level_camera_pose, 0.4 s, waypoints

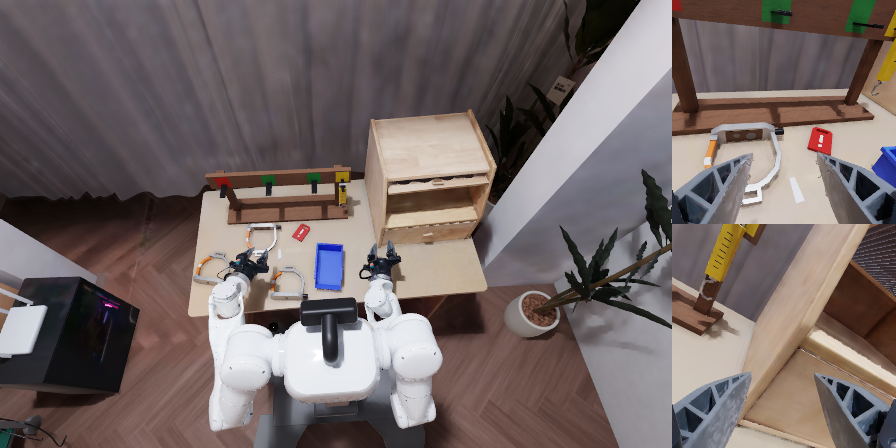R 165 1193 590, 7 20 98, 85 -53 4, 52. L -308 1186 561, 24 41 88, 97 -12 -21, 48. Camera 1333, -1 87 50, 100 1 0
R541798398507520598585447504052 L423797390524541588597488479048

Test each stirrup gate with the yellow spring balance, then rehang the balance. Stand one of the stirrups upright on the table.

R525786409501522598522405521052 L426801396545572553577498436048
